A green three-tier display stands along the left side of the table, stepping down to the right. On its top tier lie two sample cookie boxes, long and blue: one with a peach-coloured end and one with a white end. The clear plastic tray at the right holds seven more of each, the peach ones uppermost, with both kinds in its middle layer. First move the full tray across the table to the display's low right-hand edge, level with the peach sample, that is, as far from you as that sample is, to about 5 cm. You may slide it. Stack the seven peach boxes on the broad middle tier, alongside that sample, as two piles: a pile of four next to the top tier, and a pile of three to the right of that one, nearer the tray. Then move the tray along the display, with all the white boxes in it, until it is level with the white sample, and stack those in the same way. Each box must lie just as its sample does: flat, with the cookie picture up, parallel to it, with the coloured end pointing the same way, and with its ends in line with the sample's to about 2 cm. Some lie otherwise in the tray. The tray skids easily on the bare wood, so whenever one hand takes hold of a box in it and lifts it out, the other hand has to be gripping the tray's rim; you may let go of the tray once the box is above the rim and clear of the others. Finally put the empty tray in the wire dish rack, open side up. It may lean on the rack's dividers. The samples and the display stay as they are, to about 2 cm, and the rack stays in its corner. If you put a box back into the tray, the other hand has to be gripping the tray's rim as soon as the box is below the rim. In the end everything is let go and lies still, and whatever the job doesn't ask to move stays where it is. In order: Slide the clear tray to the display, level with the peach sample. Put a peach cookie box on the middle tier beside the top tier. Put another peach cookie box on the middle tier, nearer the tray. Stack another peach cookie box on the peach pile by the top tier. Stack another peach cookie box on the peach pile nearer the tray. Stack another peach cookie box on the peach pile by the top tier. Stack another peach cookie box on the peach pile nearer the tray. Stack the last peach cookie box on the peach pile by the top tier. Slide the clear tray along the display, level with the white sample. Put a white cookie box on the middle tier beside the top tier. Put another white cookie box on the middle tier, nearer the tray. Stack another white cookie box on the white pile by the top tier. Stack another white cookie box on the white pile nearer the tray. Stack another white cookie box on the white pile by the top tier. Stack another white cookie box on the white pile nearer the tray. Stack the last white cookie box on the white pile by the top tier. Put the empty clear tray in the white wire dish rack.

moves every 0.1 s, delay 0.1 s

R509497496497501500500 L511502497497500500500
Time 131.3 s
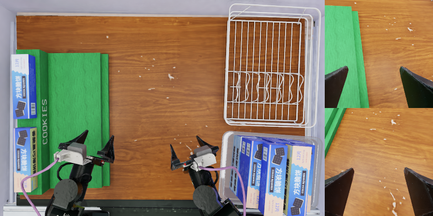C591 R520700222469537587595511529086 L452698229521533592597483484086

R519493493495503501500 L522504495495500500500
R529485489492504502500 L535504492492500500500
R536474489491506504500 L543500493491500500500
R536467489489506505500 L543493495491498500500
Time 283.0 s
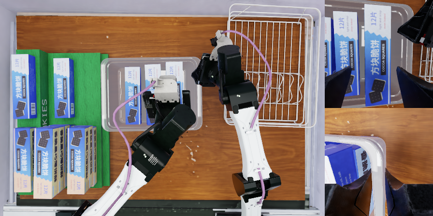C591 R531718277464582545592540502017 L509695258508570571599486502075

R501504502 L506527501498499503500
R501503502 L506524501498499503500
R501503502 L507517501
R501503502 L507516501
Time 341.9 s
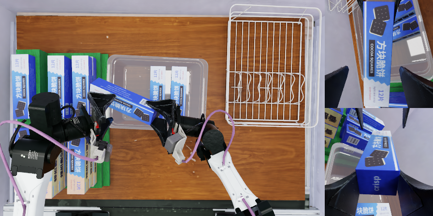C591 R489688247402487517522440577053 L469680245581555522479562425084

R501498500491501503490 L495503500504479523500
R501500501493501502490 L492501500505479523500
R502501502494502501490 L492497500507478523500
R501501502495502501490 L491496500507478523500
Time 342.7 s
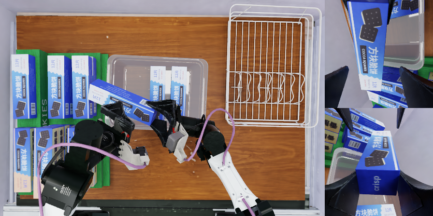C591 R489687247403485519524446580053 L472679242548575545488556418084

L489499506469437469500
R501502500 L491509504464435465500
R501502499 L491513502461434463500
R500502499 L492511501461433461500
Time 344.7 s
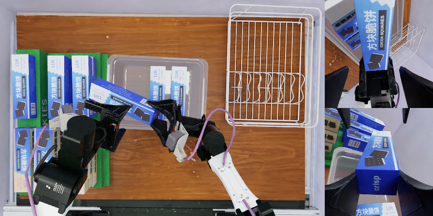C591 R489687247403486520525447581053 L475675243520582554525443578084

L484512508500486517500
L482514507499490513500
L484509507501492510500
L488505508502494508500
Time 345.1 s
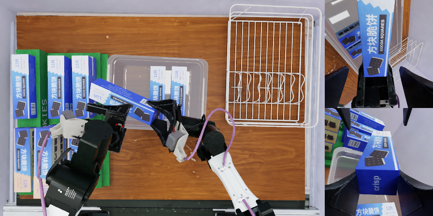C591 R489687247403486520525447581053 L473677244508584554524446581084

L490504507502495507500
L492503506502497506500
L495503505501498505500
L497501503501499503500
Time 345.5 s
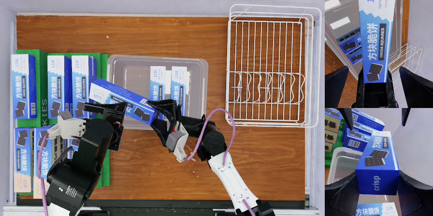C591 R489687247403486520525447581053 L471678245502583555524446581084

hold
hold
L502499499
L502499498
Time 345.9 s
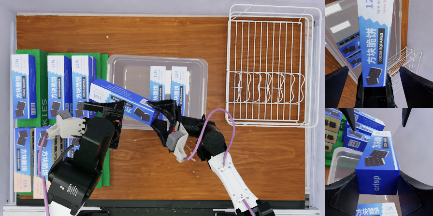C591 R489687247403486520524447581053 L470678246500583556524446581084

L501499499
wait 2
L502499499500496506500
L504499499501491513500
L504499500502487519500
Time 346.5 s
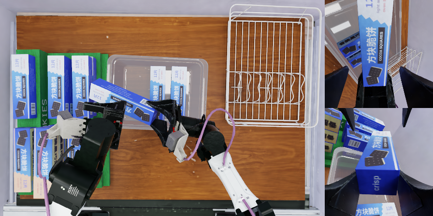C591 R489687247403486520524447581053 L472677246496582557525446580084

L502504500501484523500
L492508499499485519500
L484508499499488513500
L481506497498491508500
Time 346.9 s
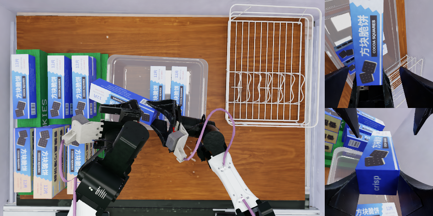C591 R489687247403486520524447581053 L477677246479579557526448581084

L483501498499494505500
L487501498500495504500
L489500500500496503500
L491501500500497502500
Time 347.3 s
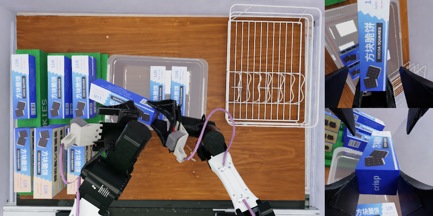C591 R489687247403486520524447581053 L474677246474578557525449582084

L493501500
L497501500
L498501500
hold
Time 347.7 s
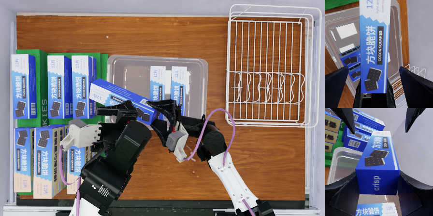C591 R489687247403486520524447581053 L473677245473578556525449583084

hold
L500505507500502497500
L502509514500505494500
L504519519500506492500
L508523521501508491500
L514521517502508492500
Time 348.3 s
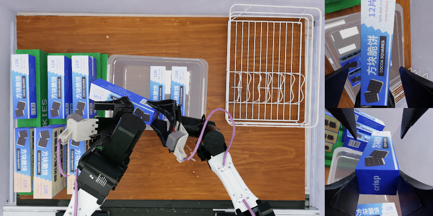C591 R489687247403486520524447581053 L470685249473581553523452585084

L519514515504507492500
L520503512505506493500
L518500510505505494500
L515498506504505495460
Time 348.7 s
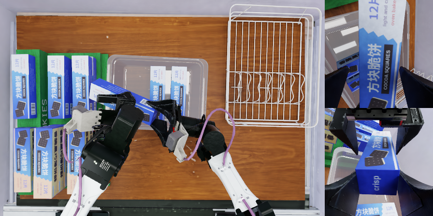C591 R489687247403486520524447581053 L472691253477581554523450584084

L513499503502505496460
L512498501502505496460
L511498499501505497460
L511498499501505497460
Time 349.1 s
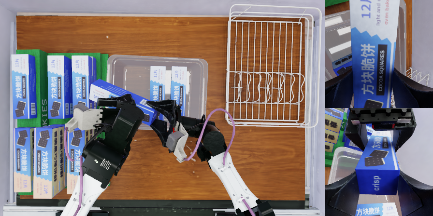C591 R489688247403486519524447581053 L472691254477580555523449583052

L511497499501505497460
L509497499501504497490
R500499500500500501522 L508497499500504497490
R499499500500500501522 L508497499500503497490
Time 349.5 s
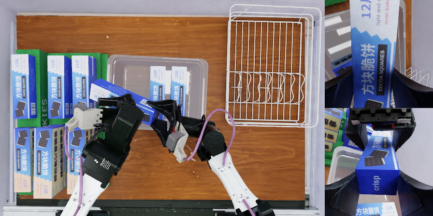C591 R489688247403486520524446581053 L472691254478580556524448582052

R499499500500499501521 L507497499500503498490
R499503500 L502496501
R500506501496500499500 L500495502
R499506501496500499500 L499495502
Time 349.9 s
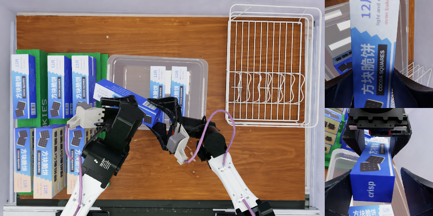C591 R489685247403483519525444579074 L475692253483582555526449582052

R499506501496500499500 L499495502
R509504496497500499500 L499495502
R519501492497500498500 L498496502
R532502488497500498500 L497496502
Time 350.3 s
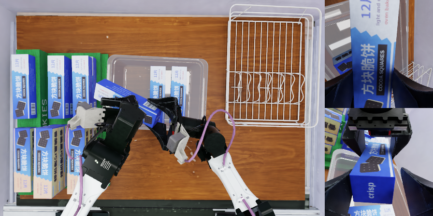C591 R489686246403484519525446580074 L475692253483582555526449582052

R542499487497501499500 L497496502
R541499496492506499500 L491494503501505504490
R534501503487510499500 L486492503499512507490
R525505508482513499500 L479491504498519510490
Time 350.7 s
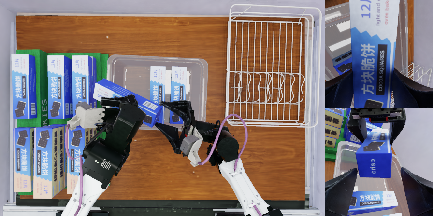C591 R501686244404486524528450582074 L475692253482581556529450581052

R522509512478516498500 L473490504497523512490
R525514518475519498500 L465488506496525512490
R527518520473521498500 L462487507496526511490
R529521521472522498500 L461489507496527510490
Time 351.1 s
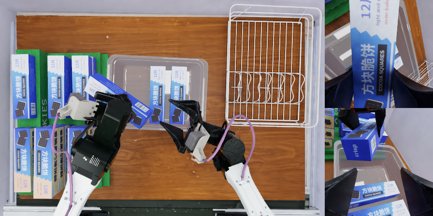C591 R505685247408492538539465585074 L465691255482581556550458576052

R530521521472522497500 L460491507496527509490
R531520521472521497500 L460492507496526508490
R531517522473521498500 L461491507497525507490
R531511524475521499500 L462490507497524507490
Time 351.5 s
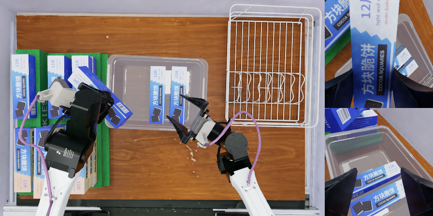C591 R513692252417506555554486583074 L452690258485582555567468567051

R531508524477521499500 L462493506497524507490
R532506524477520499481 L462496505496524507490
R533505523477520499481 L461501504494525508490
R532505523477520499486 L460505503493526509490
